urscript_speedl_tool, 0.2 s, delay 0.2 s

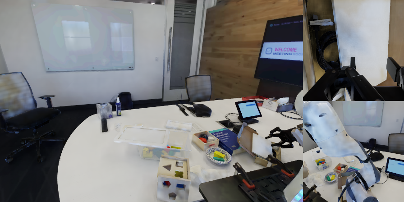R 793 575 819, -54 71 44, -56 -70 44, 53. Camera 670, 1 35 94, 100 -2 0

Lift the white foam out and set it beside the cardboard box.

speedl(in_tool([0.003, -0.007, 0.050, 0.18, 0.00, 0.02]), a=5)
rq_move(0)
